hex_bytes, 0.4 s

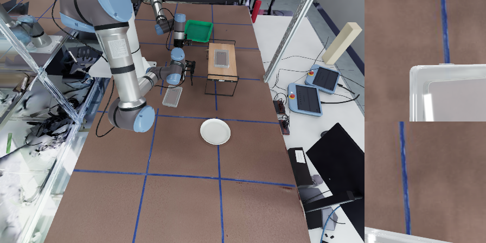R 3 919 1022, 8 90 42, -15 43 -89, 50. L -31 920 1167, -7 90 -42, -14 -43 -89, 49. Camera 991, 1 83 56, 100 -1 0

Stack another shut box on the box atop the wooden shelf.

9665F351C8017EF7C86FC94B9084A28018137D7720
